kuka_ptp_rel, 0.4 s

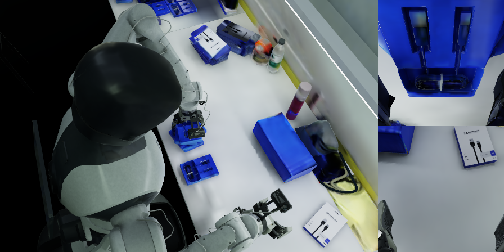R joints -89 -74 91 -127 -75 1 64, 458 -250 219, 82 10 -57, 14 -99 2, 120. L joints -21 -44 54 -109 37 -25 -37, 323 271 82, 0 1 -100, -99 15 0, 120. Camera 56 -435 1348, 18 47 -86, 94 -35 0

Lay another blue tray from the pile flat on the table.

L: PTP_REL {A1 2.25, A2 -0.06, A3 -1.05, A4 1.29, A5 0.97, A6 0.27, A7 0.20}
L: GRIP(91.6)
